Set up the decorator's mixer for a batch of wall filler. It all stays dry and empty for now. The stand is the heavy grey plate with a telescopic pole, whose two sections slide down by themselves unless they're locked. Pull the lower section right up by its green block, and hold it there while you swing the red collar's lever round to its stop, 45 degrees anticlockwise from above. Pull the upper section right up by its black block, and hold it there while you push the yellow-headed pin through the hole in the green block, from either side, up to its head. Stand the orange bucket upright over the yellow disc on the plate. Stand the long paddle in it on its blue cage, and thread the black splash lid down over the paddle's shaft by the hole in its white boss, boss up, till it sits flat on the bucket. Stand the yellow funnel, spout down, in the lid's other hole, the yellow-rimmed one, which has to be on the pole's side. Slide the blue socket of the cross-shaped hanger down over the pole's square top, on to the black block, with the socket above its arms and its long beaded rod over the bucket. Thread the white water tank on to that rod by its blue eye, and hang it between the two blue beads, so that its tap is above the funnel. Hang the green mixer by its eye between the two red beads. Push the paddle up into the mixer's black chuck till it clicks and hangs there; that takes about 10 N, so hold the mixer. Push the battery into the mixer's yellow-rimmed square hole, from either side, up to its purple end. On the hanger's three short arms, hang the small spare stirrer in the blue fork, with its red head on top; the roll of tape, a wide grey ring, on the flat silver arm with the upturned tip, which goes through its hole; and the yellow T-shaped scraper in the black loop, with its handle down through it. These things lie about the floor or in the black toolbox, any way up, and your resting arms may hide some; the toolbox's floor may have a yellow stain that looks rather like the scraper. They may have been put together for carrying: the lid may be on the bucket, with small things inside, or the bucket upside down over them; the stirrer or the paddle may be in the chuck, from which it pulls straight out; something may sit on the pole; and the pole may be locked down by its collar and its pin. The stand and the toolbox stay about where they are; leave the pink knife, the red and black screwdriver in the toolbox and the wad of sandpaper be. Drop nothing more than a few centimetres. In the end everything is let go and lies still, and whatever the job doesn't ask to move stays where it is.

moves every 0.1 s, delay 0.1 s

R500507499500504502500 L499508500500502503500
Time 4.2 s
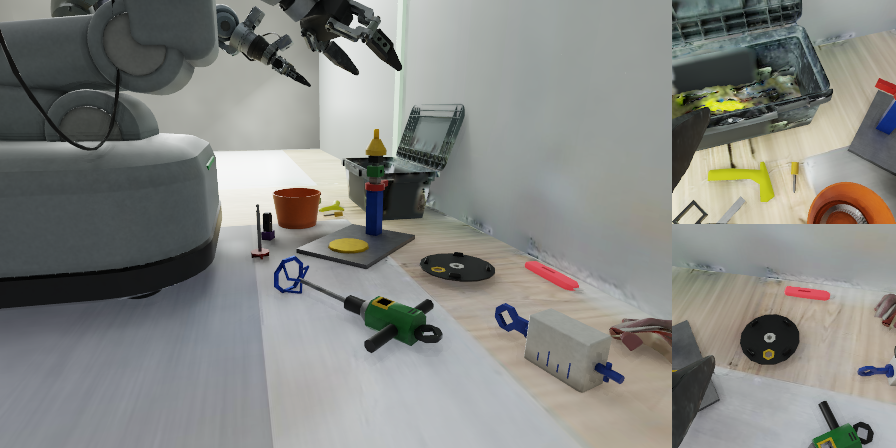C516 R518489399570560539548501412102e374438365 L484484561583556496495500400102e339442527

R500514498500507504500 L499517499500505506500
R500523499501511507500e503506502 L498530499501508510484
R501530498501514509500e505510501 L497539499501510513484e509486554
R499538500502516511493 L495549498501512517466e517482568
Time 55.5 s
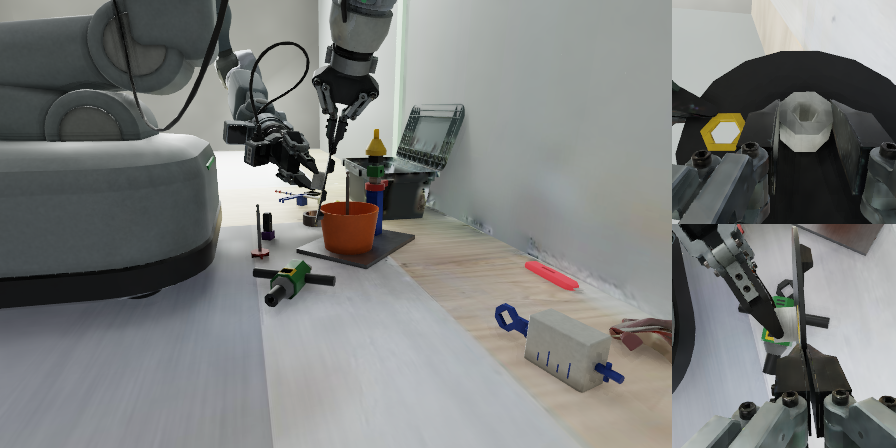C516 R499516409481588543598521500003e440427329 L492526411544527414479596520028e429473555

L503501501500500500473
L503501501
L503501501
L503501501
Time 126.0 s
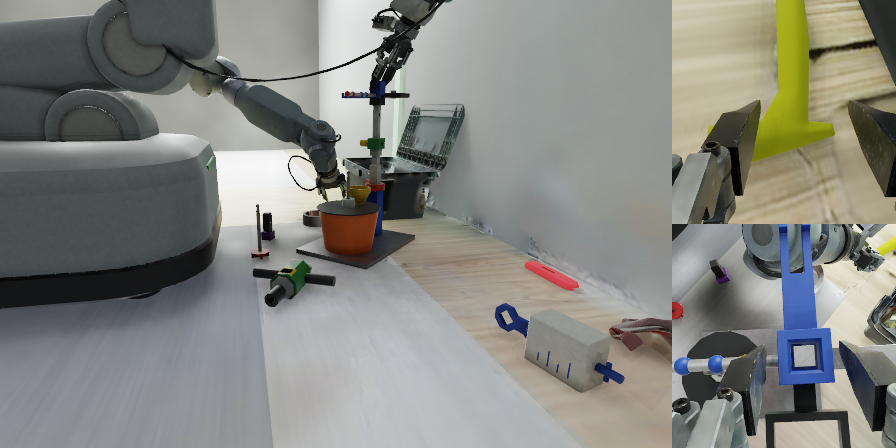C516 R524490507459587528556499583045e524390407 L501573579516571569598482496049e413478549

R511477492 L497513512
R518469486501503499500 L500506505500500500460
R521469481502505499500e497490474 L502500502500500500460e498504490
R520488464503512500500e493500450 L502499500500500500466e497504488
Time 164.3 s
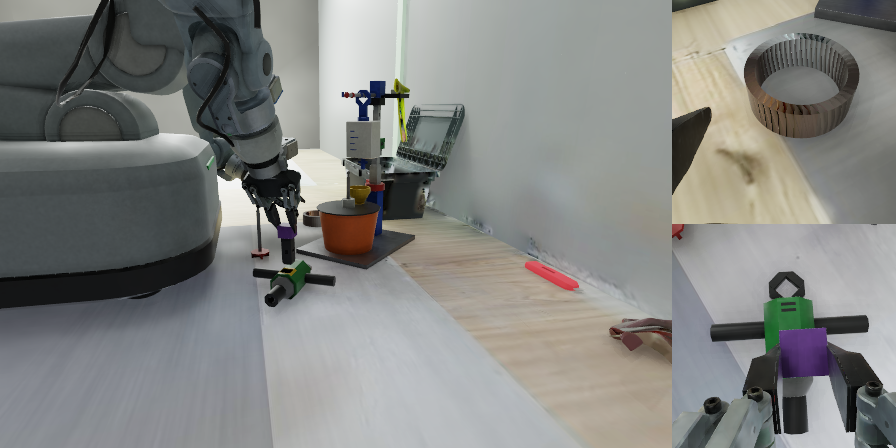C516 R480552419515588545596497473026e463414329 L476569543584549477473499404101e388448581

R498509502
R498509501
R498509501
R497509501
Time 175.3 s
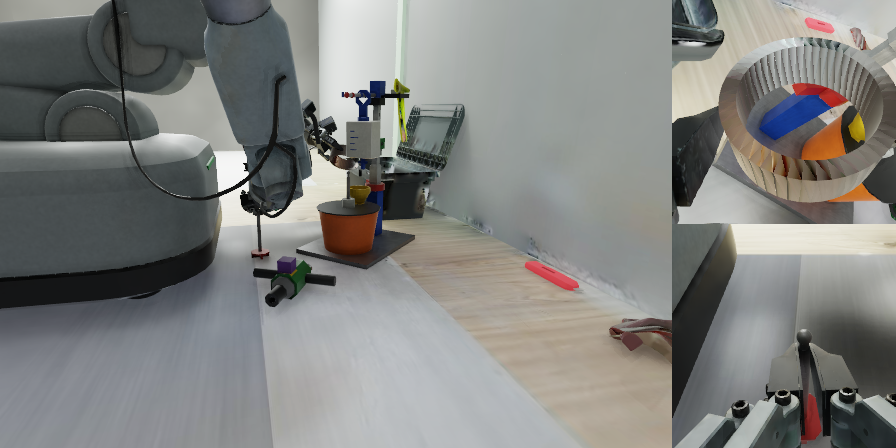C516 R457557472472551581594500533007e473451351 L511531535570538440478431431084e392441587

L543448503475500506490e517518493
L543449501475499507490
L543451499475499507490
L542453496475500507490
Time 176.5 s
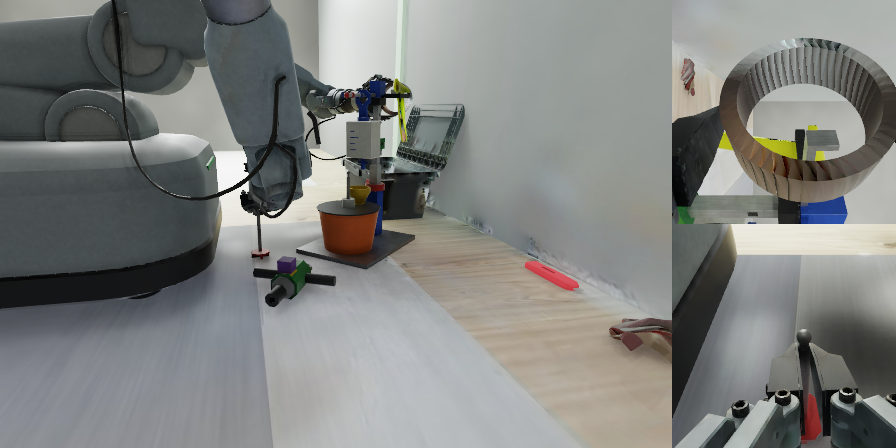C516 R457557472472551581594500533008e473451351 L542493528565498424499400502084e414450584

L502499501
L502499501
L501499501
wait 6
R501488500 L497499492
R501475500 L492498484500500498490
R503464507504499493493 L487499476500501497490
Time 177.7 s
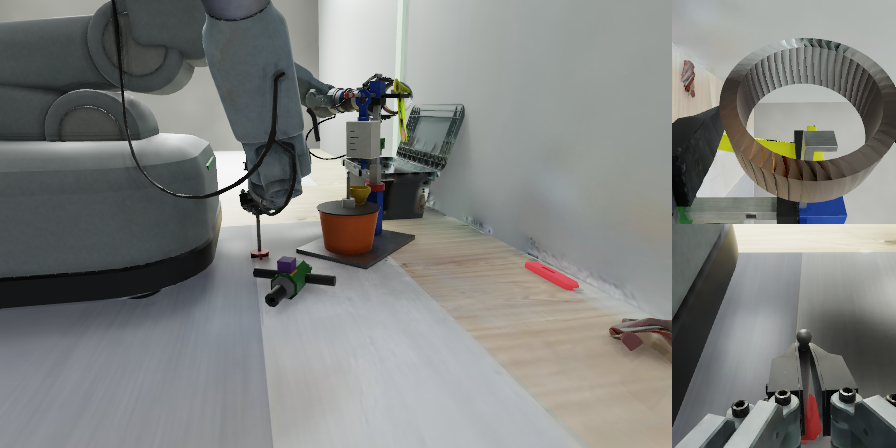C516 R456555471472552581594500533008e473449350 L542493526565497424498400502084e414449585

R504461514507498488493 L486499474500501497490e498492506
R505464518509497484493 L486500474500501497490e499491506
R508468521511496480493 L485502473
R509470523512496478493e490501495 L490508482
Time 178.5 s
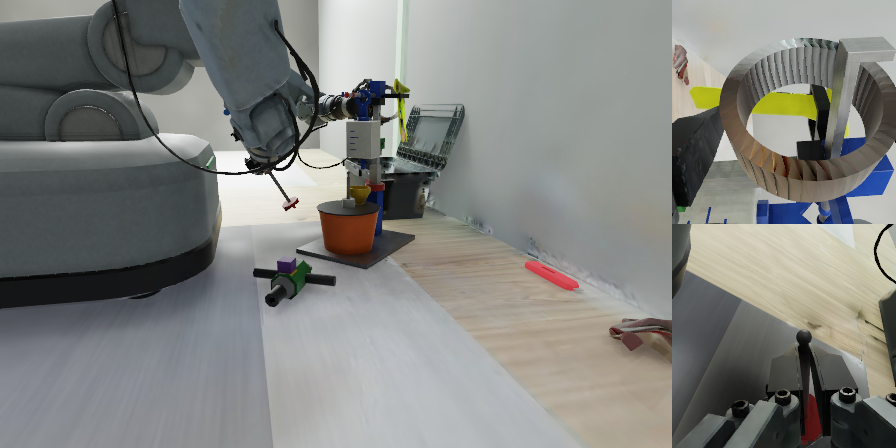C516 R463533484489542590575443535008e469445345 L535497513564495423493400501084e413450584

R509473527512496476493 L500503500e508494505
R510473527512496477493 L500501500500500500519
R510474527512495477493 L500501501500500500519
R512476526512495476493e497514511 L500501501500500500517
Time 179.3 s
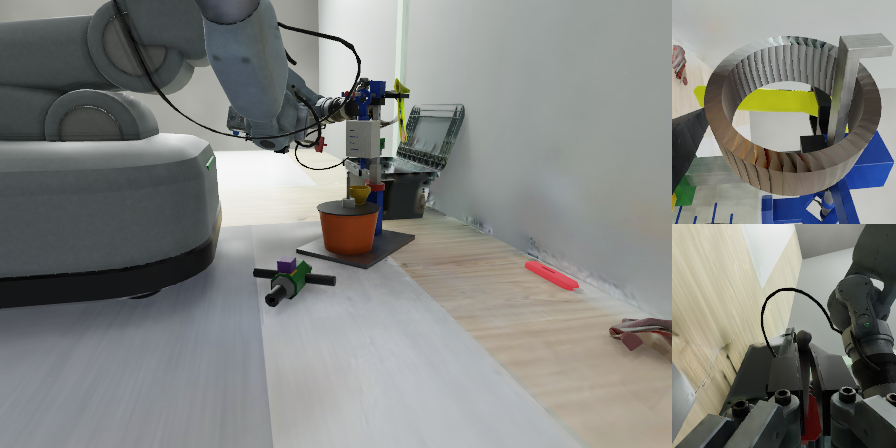C516 R471514504497515599513402515008e470454353 L533497515564493424492400502101e414446587

R514478526511496475493 L473503532501500500500
R513478526512496476493 L467494535505499497500
R513479525511496476493 L464483536509498494500
R512481522510496478493 L459473536511498492500
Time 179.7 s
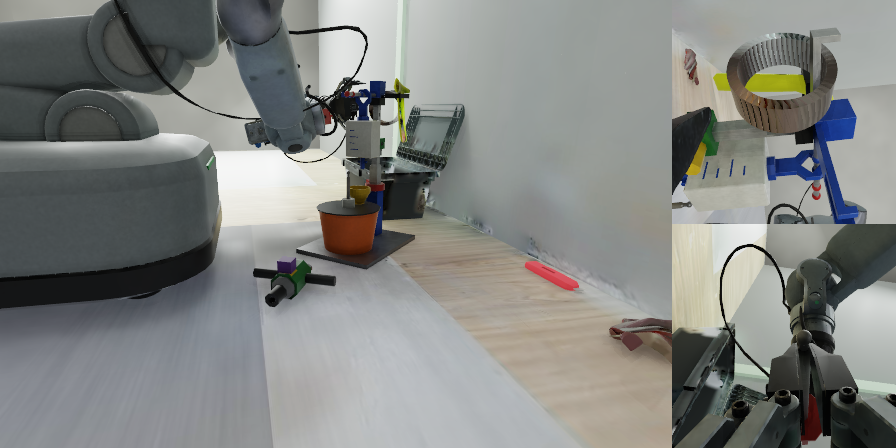C516 R475506514494500600477403499008e474459361 L522495530565495424488401497101e408436592

R511481520510496480493e507510519 L455470534512499490500
R510483519509496481493e506509518 L447478528513499489485
R510483518509497482493 L441487522514498489485
R508486514507498486493 L438506503514498490460
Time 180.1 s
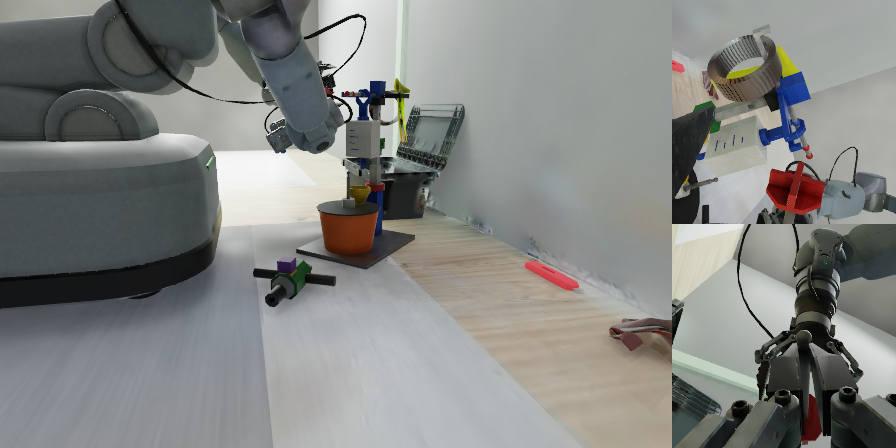C516 R478500522486490599450415485008e477463368 L503484544567498426472407478094e398415598

R507489511505498490493 L439520488514498490464
R503493506503499494493 L452520479511498492461
R502495503 L466514480509498494478
R499497500 L484506488504500497489
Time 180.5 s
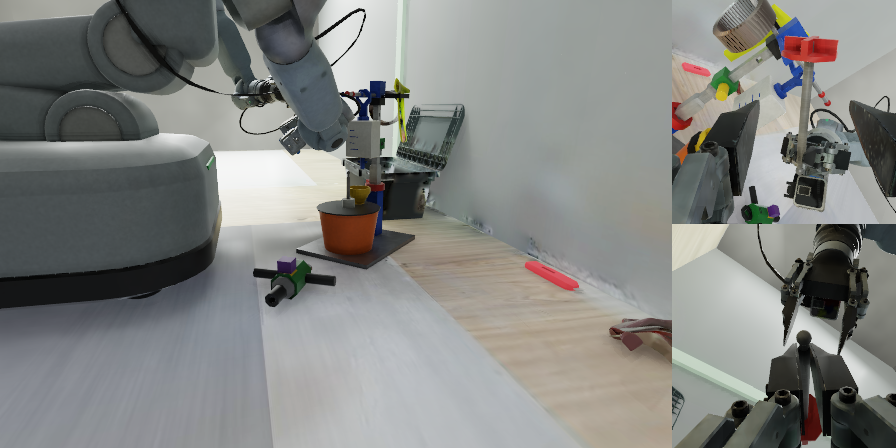C516 R480497525484487598440423479008e480464373 L483488541570501429459418459047e395404599

R499497500 L493503495
R499497501
R499497501
R499497501
R499497501
R499497501
R499497500
R500498500
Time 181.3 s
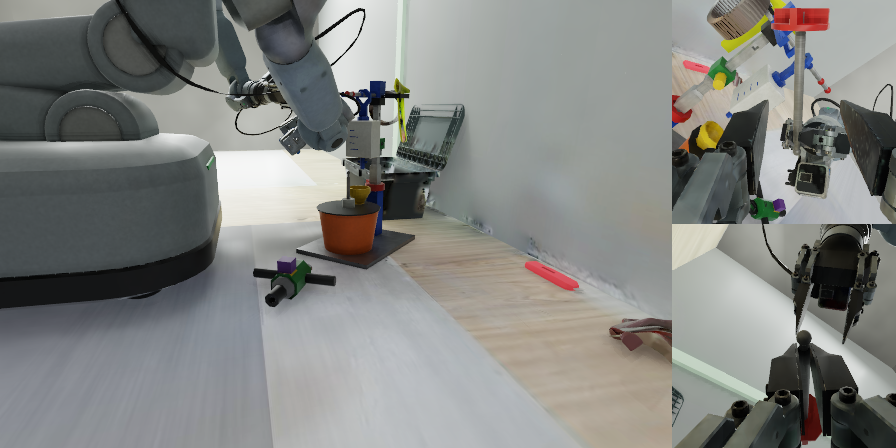C516 R480497525483486598440423479008e480464373 L480490539570502428458420457041e395404599

hold
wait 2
L507500493
L513499486
L519496481500500498500
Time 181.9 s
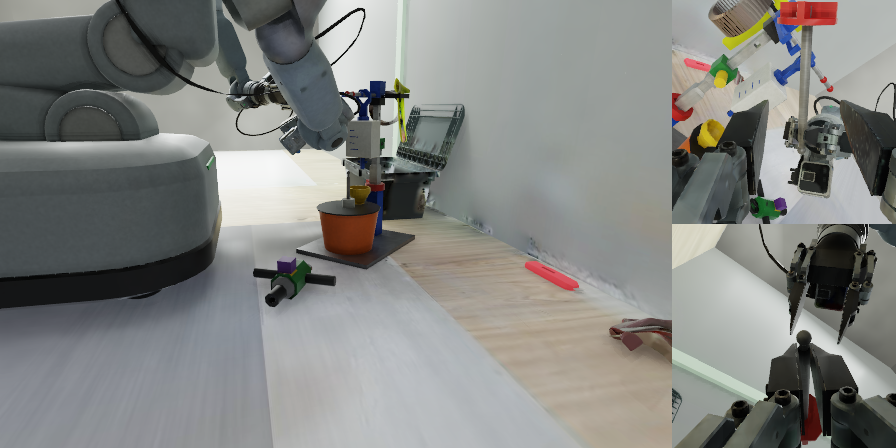C516 R480497525483486598440423479008e480464373 L481490538570503428459420457041e395405599

L522496479
L520497481500500499491
L517496484500500499491
L512497488500500499494
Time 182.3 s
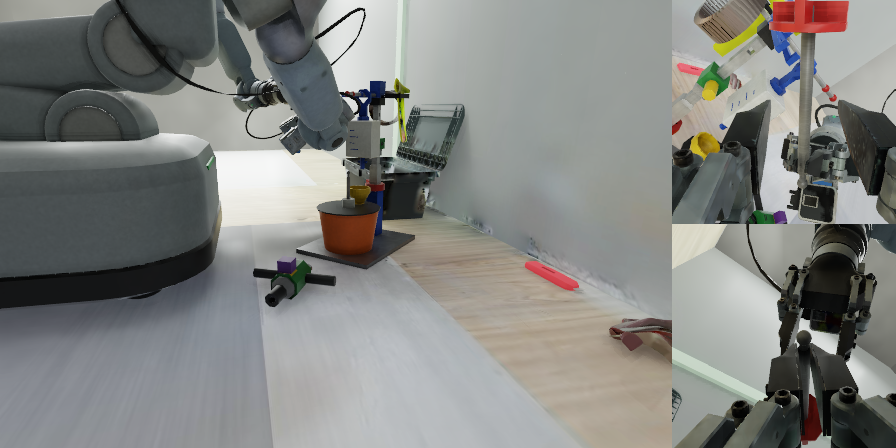C516 R480497525483486598440423479008e480464373 L488490530570502428458420457036e395409599

L510497491
L506498496500500500467
L503498498500500500467
L501499499500500500479
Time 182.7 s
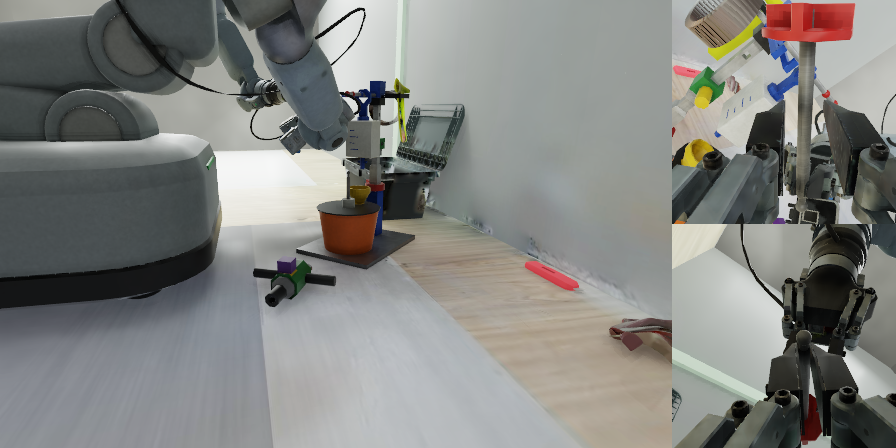C516 R480497525483486598440423479008e480464373 L491490527570502428458420457015e395411598

L501499500500500500493
L501499500500500500493
L501499500500500500493
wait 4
R499500500500500501525
R499500500500500501525
R499500500500500500521
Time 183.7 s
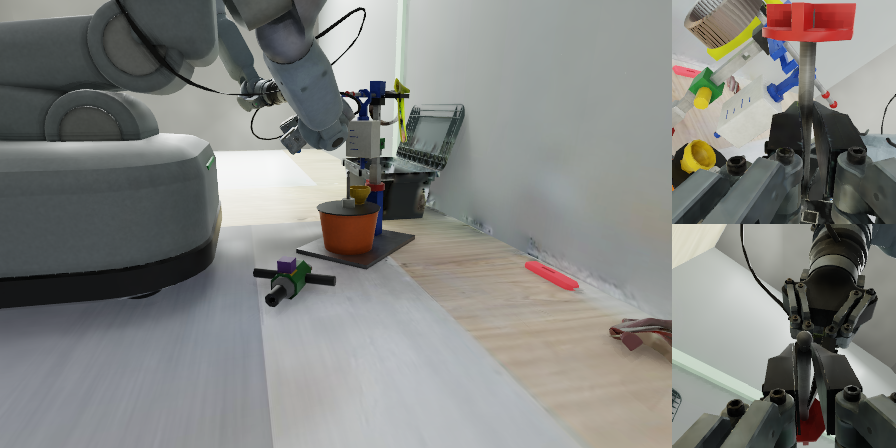C516 R480497525483486598440423479018e480464373 L492489527570502428458420457008e395411598

R499500500500500500506
hold
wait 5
R502502487
R505504475
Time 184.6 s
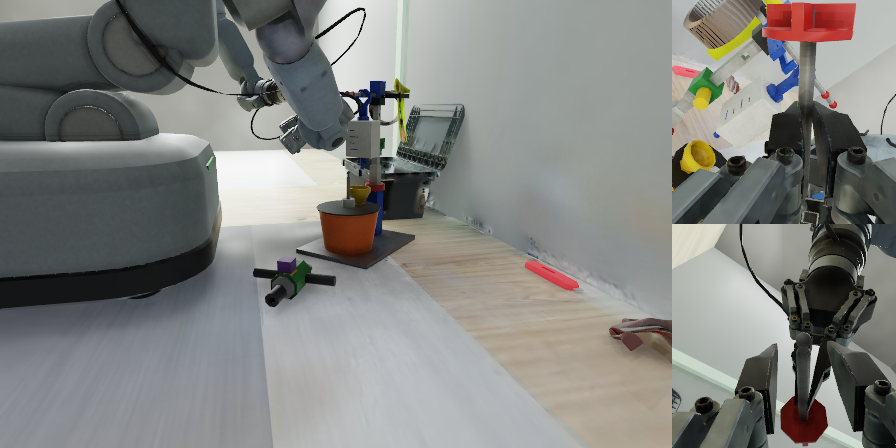C516 R480496524483486598440423478031e480463372 L492489527570502428458420457008e395411598

R508507464
R508505460500501502500
R508507460503503509500 L502502499504499497493
R507508461505504514500 L504503498507498494493
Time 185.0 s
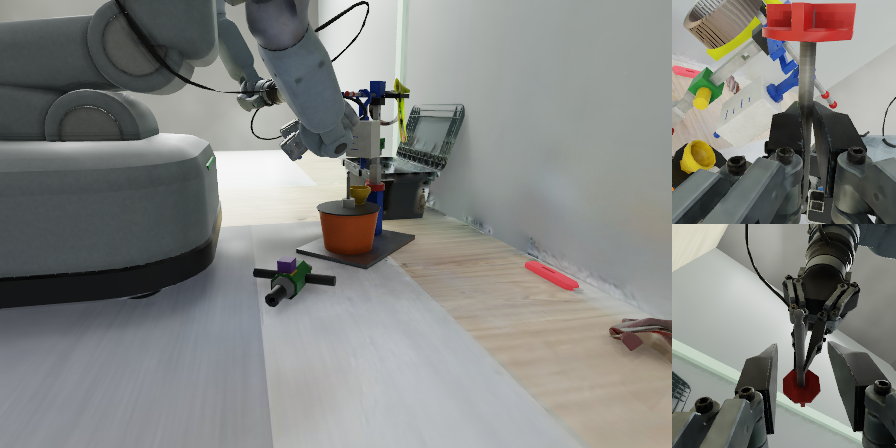C516 R482498510484484598442421478031e477459364 L492490527570502428457421456008e395411598

R505514460506506520500 L506504494511496490493
R507516458507508525500 L508506492514495488493
R504520455506509529506e467507488 L509507489517494485493
R505522452504509532506e466502484 L512509489521493481493
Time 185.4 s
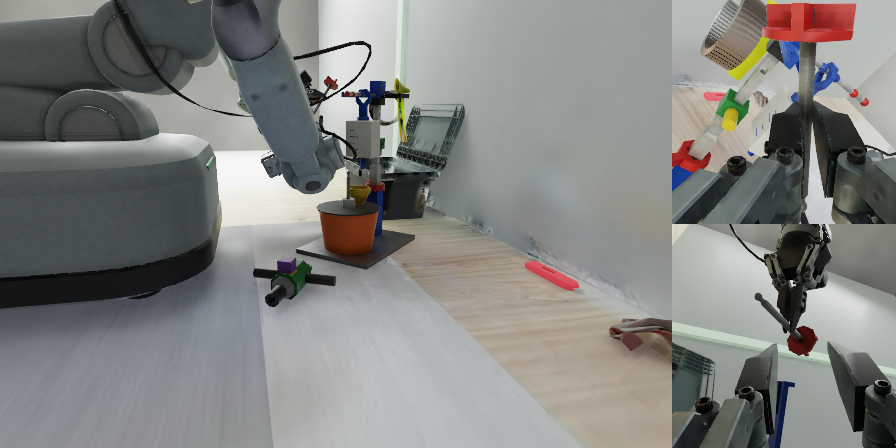C516 R485502494500471596467410473032e469460358 L495492526575504434449440439008e395413598

R505522450501509533510 L513509487521493481493
R503522451499509533507 L514508488521492482493
R501520453496508533511 L514504493518492483493
R500519456493507532508 L513502496514493486493
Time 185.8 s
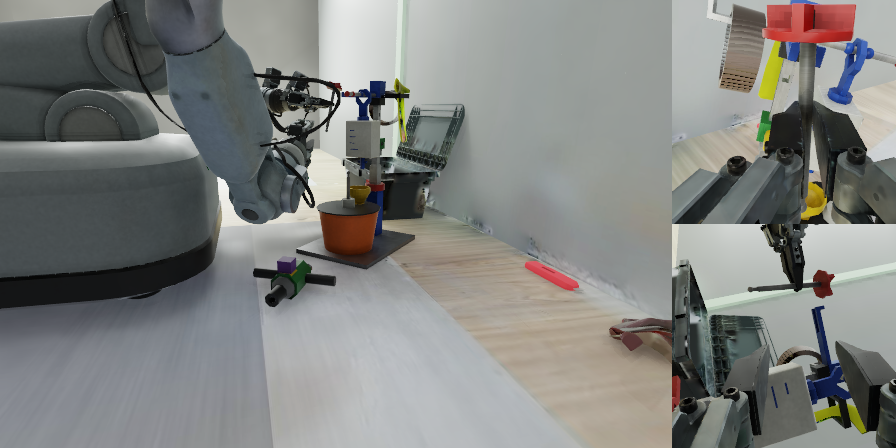C516 R488511473527477594510404474042e458456349 L500496521581503442444478420008e390424594

R499519457490507531511 L511502498510495490493
R497519459488507531508 L507501498507496493493e483521484
R495519462486507530512e491454471 L503501500504498496493e482515486
R495518464485507529508e494453475 L501501503
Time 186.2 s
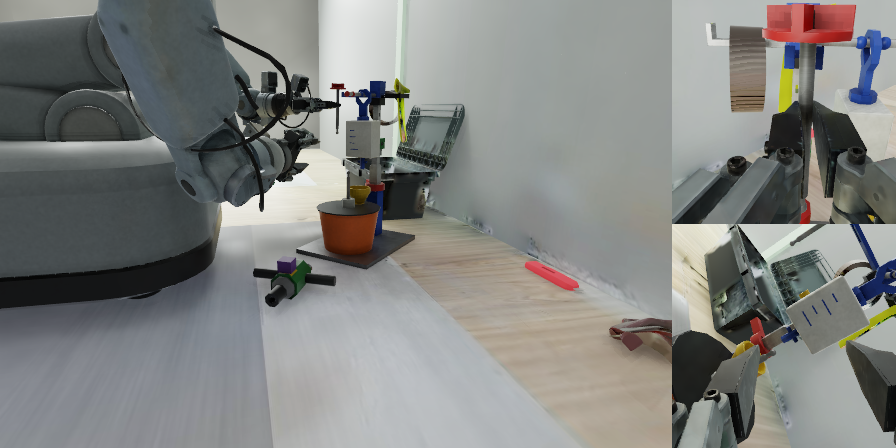C516 R489521455541509591550415486055e454440337 L504496519585499447447497415008e383433588

R497517467483508527512 L501500502
R497517469481508525509
R495517472480508524513 Le486508489
R496519474479509523509 Le483510486
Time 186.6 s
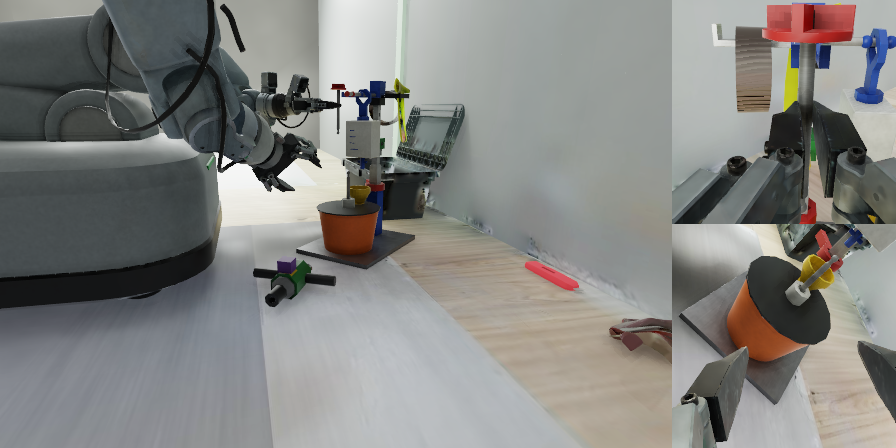C516 R488532439540550577580440498068e454422329 L504496519585499448447498415008e381435586

R497519479478510521512
R497519481478510520508
R496520485478511518505
R498521488477512517500 Le486509487
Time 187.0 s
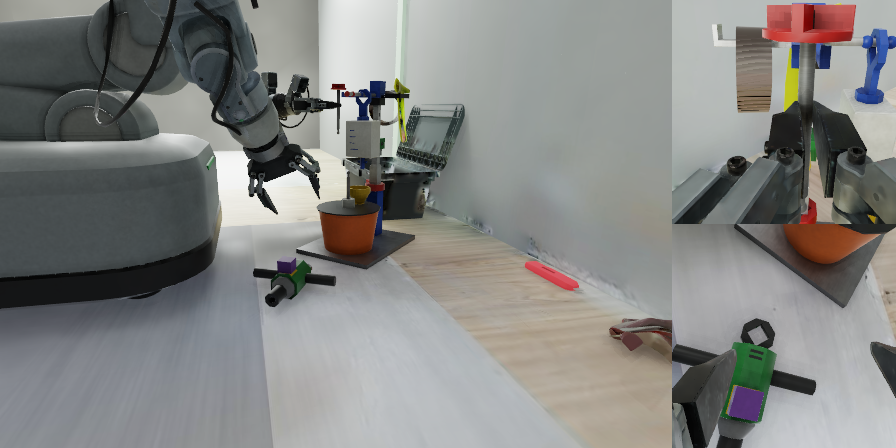C516 R485544427527584547595469501080e456417328 L504496520585499448448498415008e377437583

R497519495481511514500 Le484511484
R501516498484510510500 L500499503
R501519489481510510500e620490554 L501499502
R501514493486505506500e610484551 Le490507489
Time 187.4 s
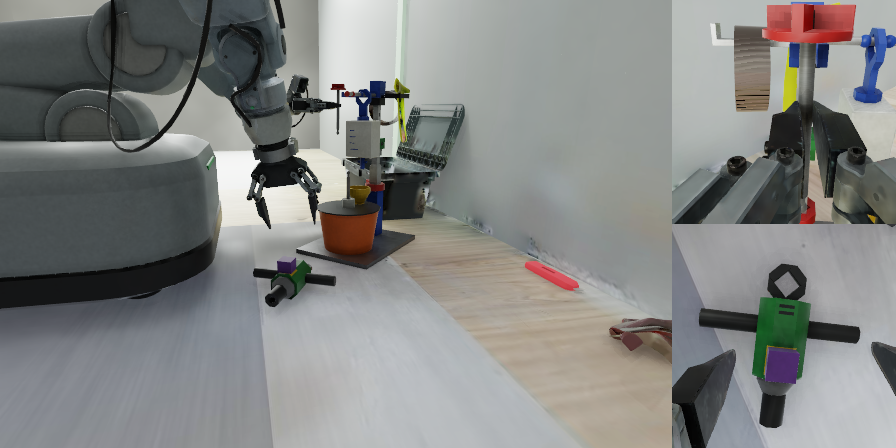C516 R482552425514596522599488490081e464427334 L504496520585499448448498415008e373440579

R503518482479506508500e619482572 Le488509485
R507523470473509508500e611484584 L500500502
R511524468471509507500e592489588 L500500502
R513519473476507505500e563494573
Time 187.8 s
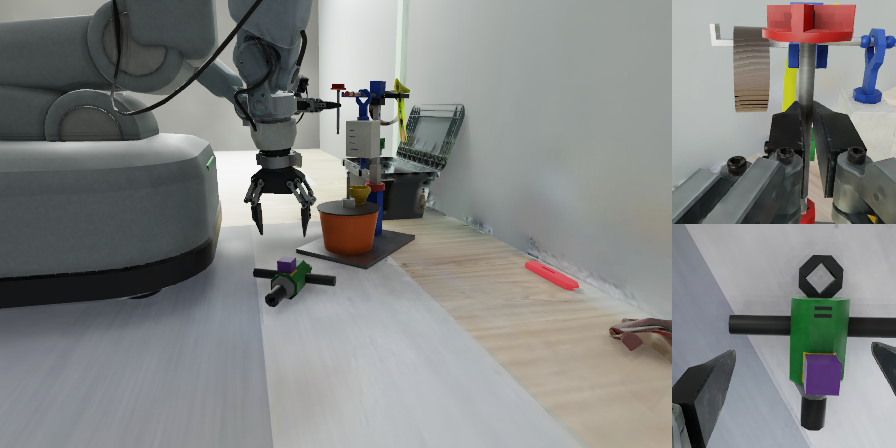C516 R477558426502600504598499480081e494427352 L504496519585499448448498415008e370443575

R513514484483506503500e537498553 Le489509485
R511507495493502500500 Le489509485
R505502498 L501500503
R502500498 L501500502
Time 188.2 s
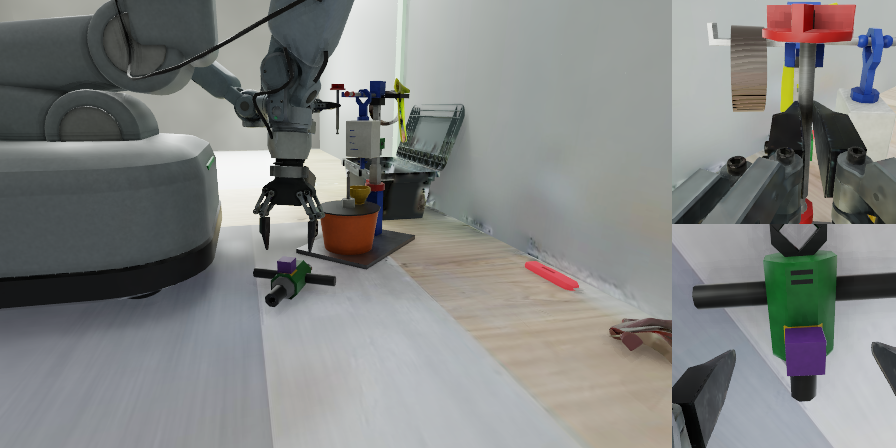C516 R479563421497599486597499474081e509426370 L504496519585499448448498415008e368445572

R502500499
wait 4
L502500498501501501493
L504500497502502501493
L504497497502502500493
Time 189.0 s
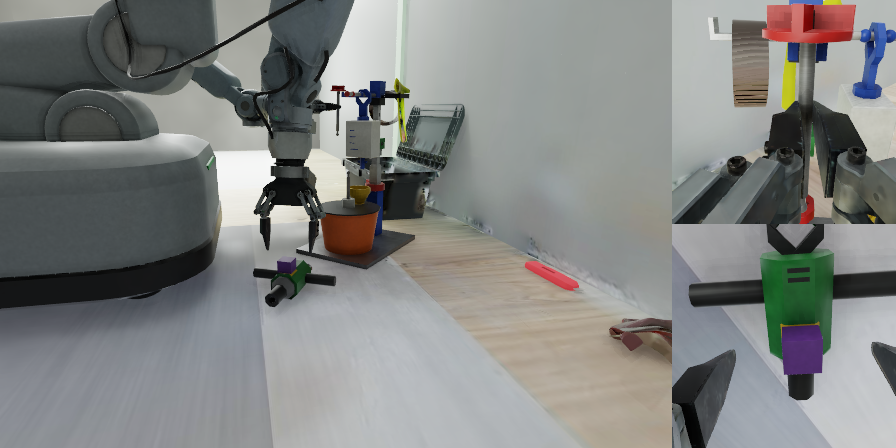C516 R480563421497599485597499474081e509426370 L504497519585500447447498415008e368445572

L504498496e496508489
L505498496e494512485
L506497498
L506498498
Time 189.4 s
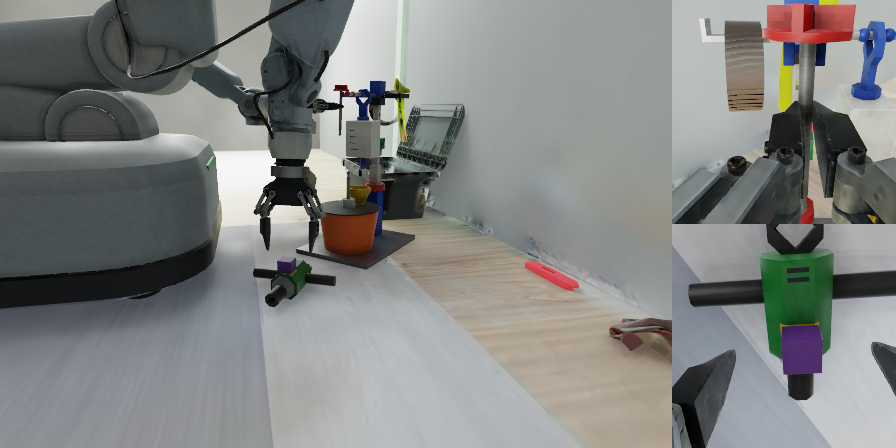C516 R480563421497599485597499474081e509426370 L506497518584501446446499416008e367448569

L506498496
L506499495e499510489
L506499495e498511488
L507497498
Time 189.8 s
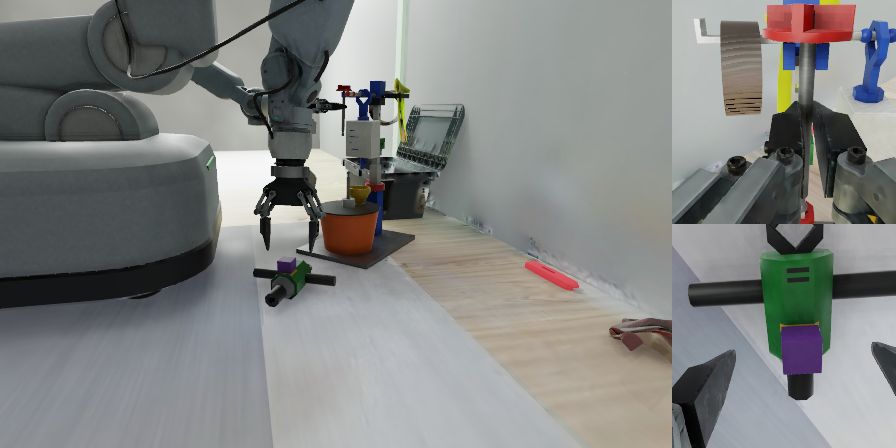C516 R480563421497599485597499474081e509426370 L508497516584501446446499416008e367450567

L507497498
L506498496
L506499495
L506499495e500508491
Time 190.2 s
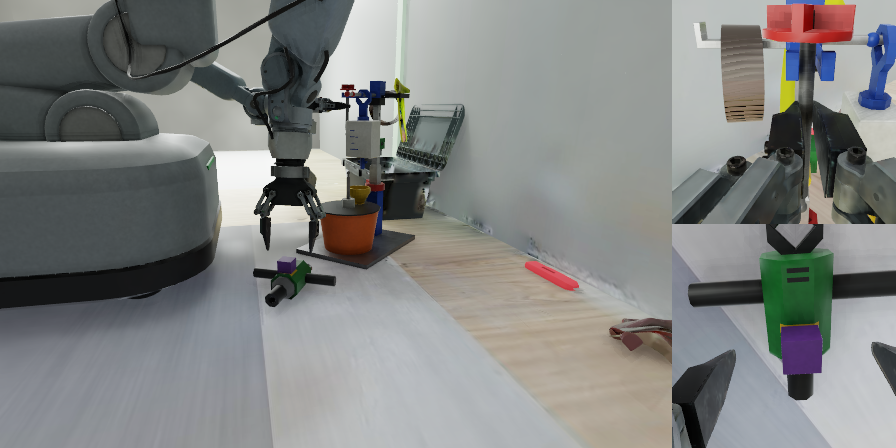C516 R480563421497599485597499474081e509426370 L510497515584501446446500416008e368453564

L506499496e500508491
L506499498
L506499498
L505502497
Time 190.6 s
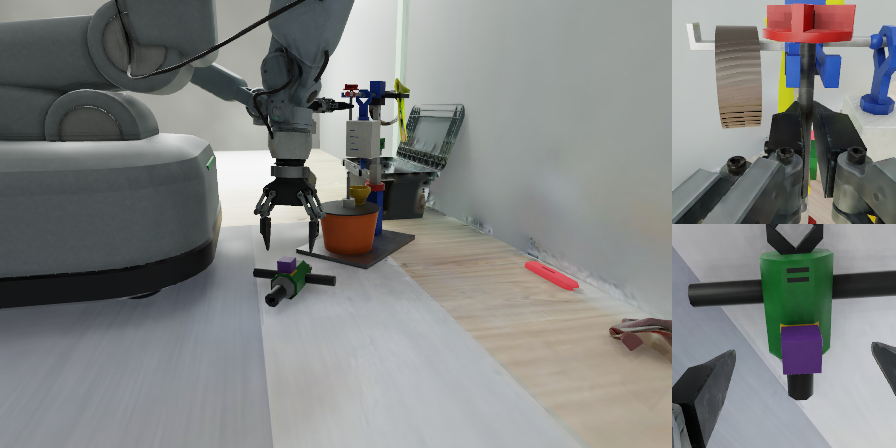C516 R480563421497599485597499474081e509426370 L512497514584501446446500416008e368455562

L504504496
L503505497
L502505498
L501506499
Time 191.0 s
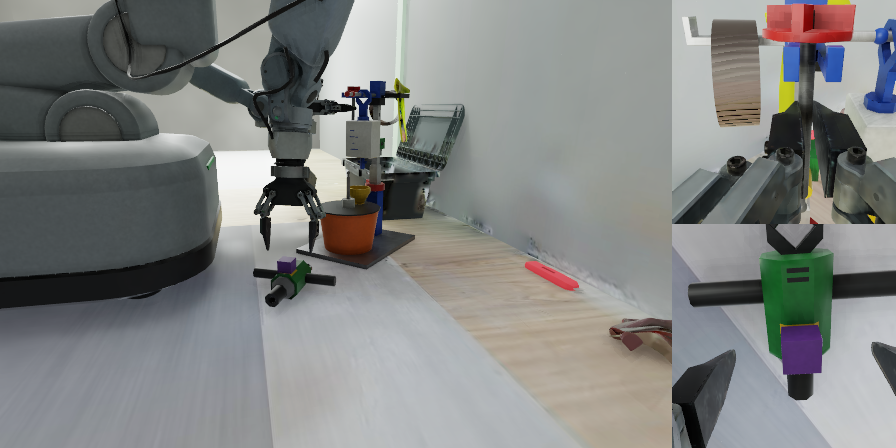C516 R480563421497599485597499474081e509426370 L514498513584501446446500416008e369457561

L500505499e499506492
L500503499e499505492
hold
hold
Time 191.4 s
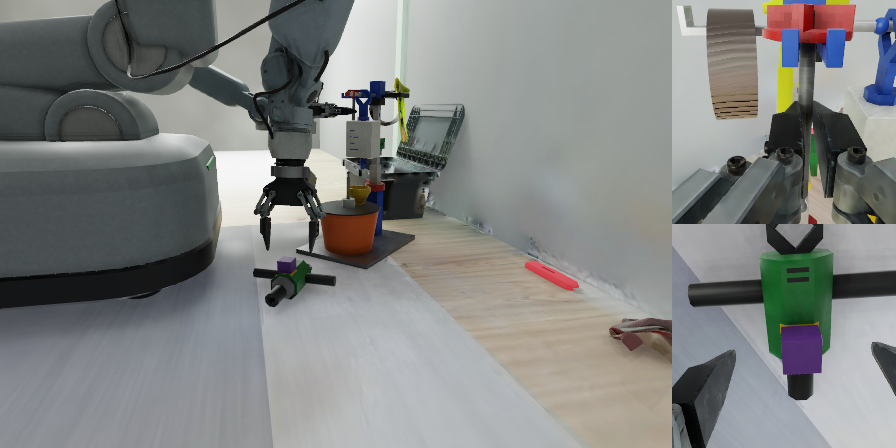C516 R480563421497599485597499474081e509426371 L514500513584501446446499416008e370459559

hold
hold
R499513497 L500500500500500500520
R499527495 L500500500500500500520
R496532493499500501494e505514522 L500500500500500500516
